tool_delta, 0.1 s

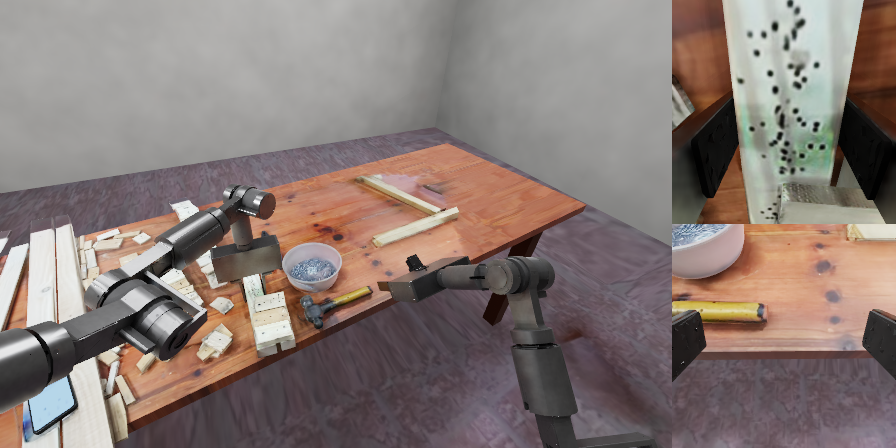R 160 591 586, -37 67 64, 87 1 49, 94. L -227 681 616, 0 100 -1, 93 1 37, 47. Base. Camera 702, 0 58 81, 100 0 0

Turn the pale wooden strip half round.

R500500500500500500500 L500500496500500500455
